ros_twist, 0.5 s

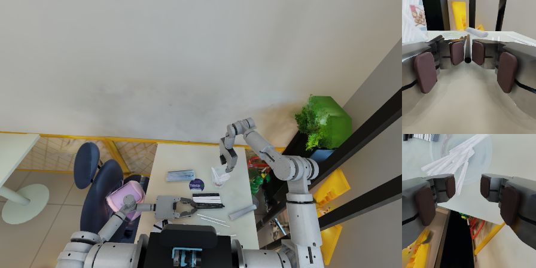R 593 -208 212, 10 -8 -99, 92 39 6, 54. L 360 -16 26, 8 -99 -11, -100 -8 -4, 20. Camera -53 -19 1335, 64 0 -77, 4 -100 3

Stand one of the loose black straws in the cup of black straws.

right_twist: {linear: {x: 0.000, y: -0.001, z: 0.035}, angular: {x: -0.01, y: 0.00, z: 0.00}}
right_gripper: {position: 0.093}
left_twist: {linear: {x: 0.000, y: -0.002, z: 0.019}, angular: {x: 0.00, y: 0.00, z: 0.00}}
left_gripper: {position: 0.020}
